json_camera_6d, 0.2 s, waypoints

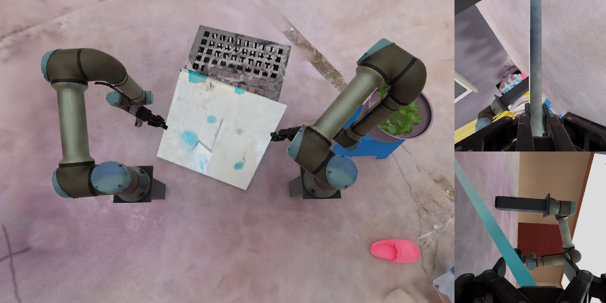R 218 -77 1289, -99 12 -9, 6 -21 -98, 88. L -348 -142 1389, 87 49 4, 17 -36 92, 19. Camera 1465, 0 -25 -97
{"right": {"position": [0.218, -0.077, 1.289], "rotation": [0.132, 0.971, -0.201, 0.060, -0.210, -0.976], "gripper": 0.088}, "left": {"position": [-0.348, -0.142, 1.389], "rotation": [-0.465, 0.791, 0.397, 0.168, -0.361, 0.917], "gripper": 0.019}}

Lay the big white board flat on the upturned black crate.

{"right": {"position": [0.215, -0.072, 1.287], "rotation": [0.132, 0.967, -0.218, 0.071, -0.228, -0.971], "gripper": 0.088}, "left": {"position": [-0.350, -0.144, 1.387], "rotation": [-0.465, 0.790, 0.398, 0.168, -0.363, 0.917], "gripper": 0.000}}
